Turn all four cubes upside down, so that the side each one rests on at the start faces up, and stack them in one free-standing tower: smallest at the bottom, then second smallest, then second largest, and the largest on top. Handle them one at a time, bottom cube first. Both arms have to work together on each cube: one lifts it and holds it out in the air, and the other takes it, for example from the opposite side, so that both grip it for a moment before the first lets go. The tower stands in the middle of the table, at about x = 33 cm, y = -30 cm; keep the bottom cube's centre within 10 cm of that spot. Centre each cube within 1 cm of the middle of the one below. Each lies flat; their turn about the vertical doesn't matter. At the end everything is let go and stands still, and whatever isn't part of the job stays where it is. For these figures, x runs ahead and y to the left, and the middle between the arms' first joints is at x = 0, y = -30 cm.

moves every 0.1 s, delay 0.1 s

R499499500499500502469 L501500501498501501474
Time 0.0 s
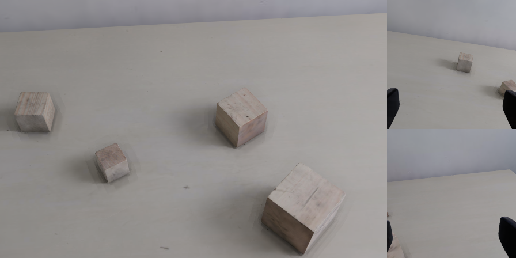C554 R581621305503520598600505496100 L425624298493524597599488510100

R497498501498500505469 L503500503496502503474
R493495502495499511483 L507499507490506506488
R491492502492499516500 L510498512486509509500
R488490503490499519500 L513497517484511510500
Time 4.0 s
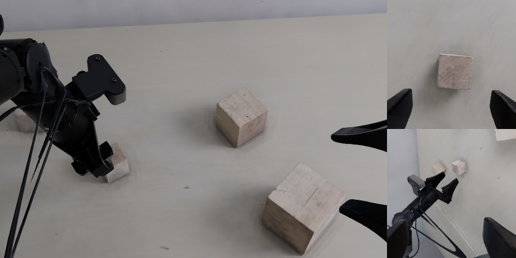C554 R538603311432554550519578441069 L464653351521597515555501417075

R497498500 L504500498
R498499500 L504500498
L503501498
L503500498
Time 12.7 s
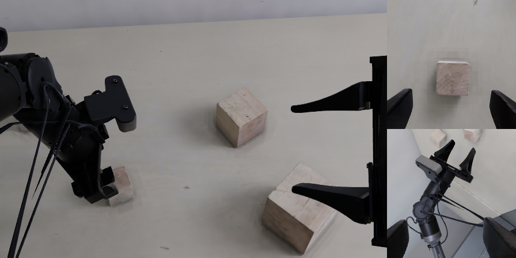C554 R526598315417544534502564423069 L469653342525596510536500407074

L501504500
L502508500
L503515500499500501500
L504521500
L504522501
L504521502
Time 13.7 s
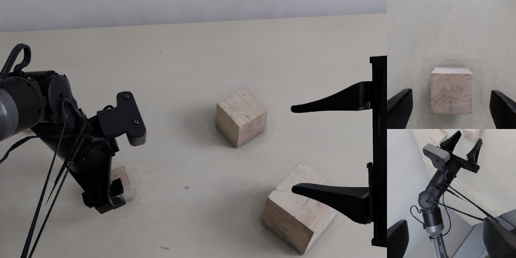C554 R526598315417544534502564423069 L470662342523597508534500406074

L503510500
L503510500
L503508500
L502508500
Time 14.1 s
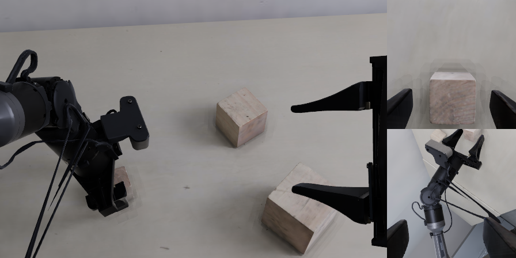C554 R526598315417544534502564423069 L471664343523597508534500406074

L502508499
L502507499
L502506499
L502504499
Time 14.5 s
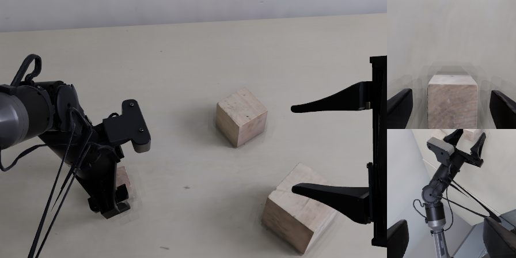C554 R526598315417544534502564423069 L472666343524597508534500406074

L501503499
L501502499
L501502499
L501502499
L500502500
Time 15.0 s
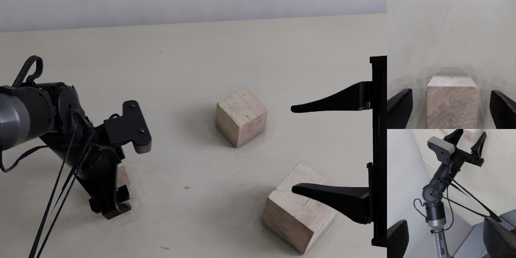C554 R526598315417544534502564423069 L472667343524597509534500406074

hold
hold
hold
hold
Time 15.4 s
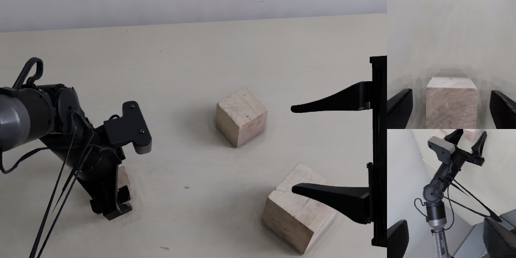C554 R526598315417544534502564423069 L472667343524597509535500406074

L500500500500501500460
L500500500500501500460
L500500500500500500460
L499500500500500500461
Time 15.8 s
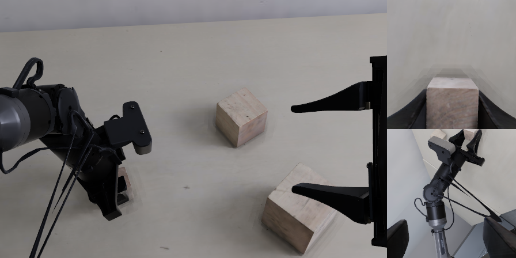C554 R526598315417544534502564423069 L472667343524597509535500406039

L499500500500500500463
L500500500500500500463
L500500500500500500463
L500494500499499499490
L500489500499498498490
L502477497498495495490
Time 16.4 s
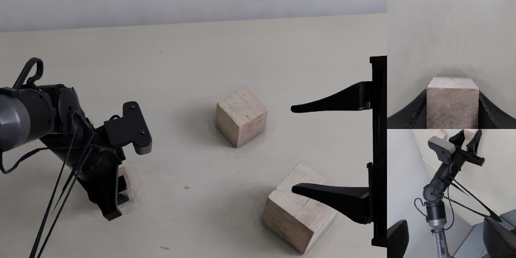C554 R526598315417544534502564423069 L472667343525597508535499406038

L504464496497493491490
L508456492496488487490
L512454489495485485490
L514455485494483483490
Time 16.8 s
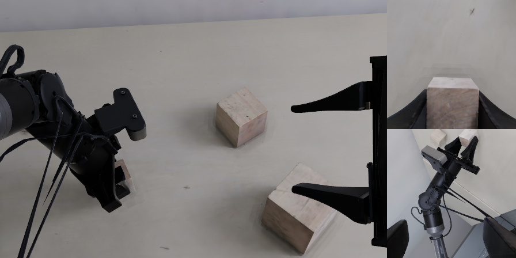C554 R526598315417544534502564423069 L474658341533594508542493410038

L514457481493483482490
L514458480493483482490
L514458481492483482490
L514457481492484481490
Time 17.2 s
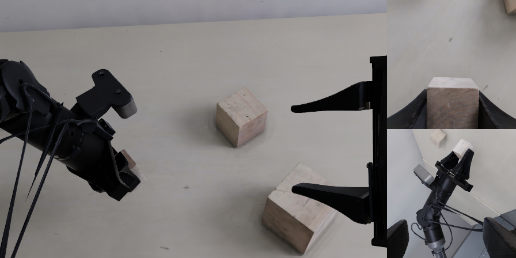C554 R526598315417544534502564423069 L478645336549587511556478420038

L514457481492484480490
L513457481492485480490
L513456482492486480490
L512456482493486479490
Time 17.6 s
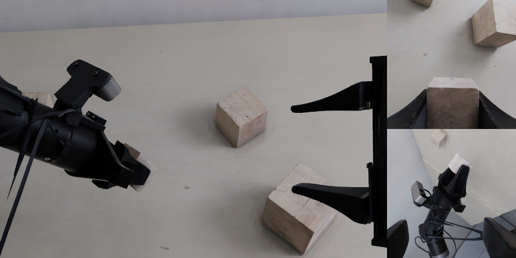C554 R526598315417544534502564423069 L483632331564576515563460434038

L511455481493487479490
R496499500498499502500 L509455481493488478490
R492497500497498504500 L509455482492489478490
R482495499493495508500 L507456482493490478490
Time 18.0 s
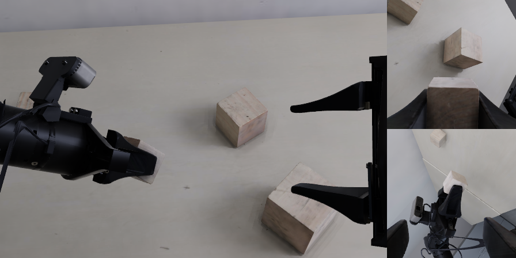C554 R526598315417544533502563423069 L486619325576561521561441447038

R475491499489493512500 L506457482493490479490
R470488499487492514500 L505459483494491480490
R468485500486492516500 L504461483494493480490
R468485500486492516500 L503463484495494481490
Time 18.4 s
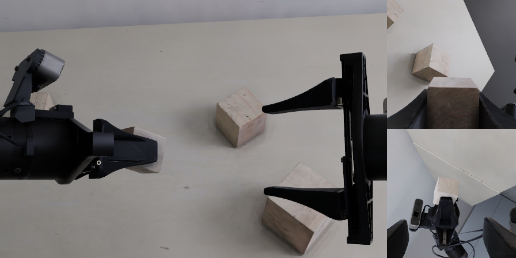C554 R518597314410537522501553415069 L488607321585544528552425459038

R469484500486492516500 L501465484495495482490
R471485500487493514500 L500467485496496484490
R472486501488493513500 L500468486496496484490
R475489501491495510500 L501472488497497486490
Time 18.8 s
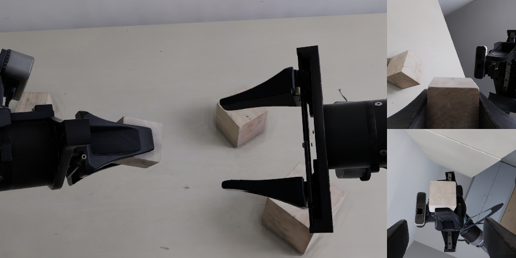C554 R508594313403525509501538407069 L488597317590530533540415467038

R476492502494496508500 L502476489498498488490
R479495502497498505500 L506483491499499492490
R481497503 L509489493500500494490
R488498504 L508493496500501497490
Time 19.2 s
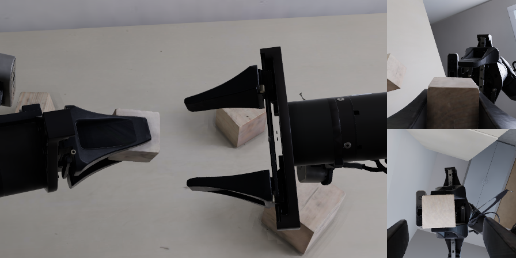C554 R500593313402518502504529404069 L489592315591520536532410471038

R489498506 L508495497
R489498506 L509497498
R491498505 L508497499
R492498505 L507497500
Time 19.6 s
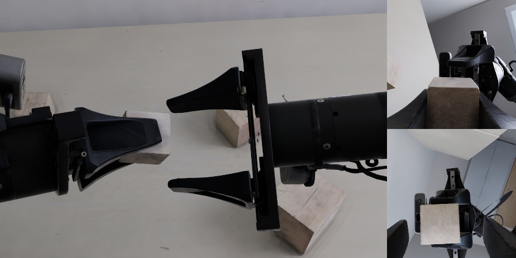C554 R496593313402517502504529404069 L491591314591519536530409471038

R491498505 L507497500
R493498505 L506497500
R493498505 L506497500
R494498505 L505497500
